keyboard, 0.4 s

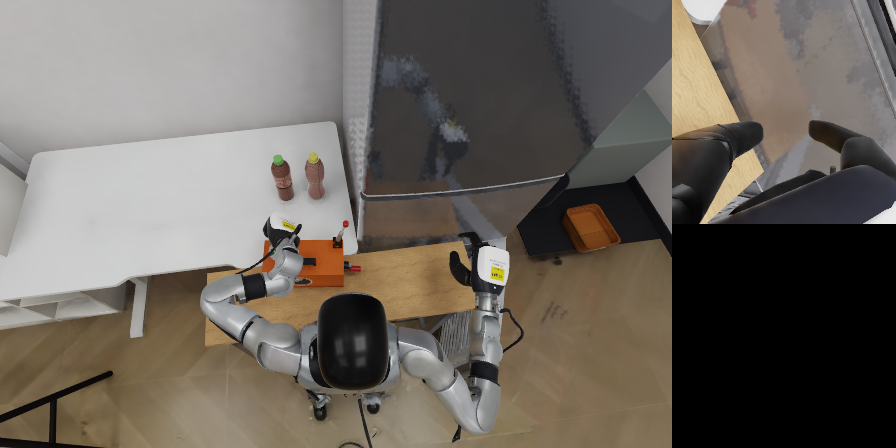R 326 900 404, -40 51 76, 33 -69 64, 40, tips -19 96 190, -20 149 198, -18 101 111, -37 101 107, -57 105 101. L -176 985 437, -26 97 0, 1 1 100, 39, tips 10 95 192, 12 149 197, 12 102 112, 31 108 109, 50 113 101. Camera 1120, -1 89 46, 100 1 0

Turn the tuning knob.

R> z5 L> x39 thumb 0 5 -2 index 0 -7 -3
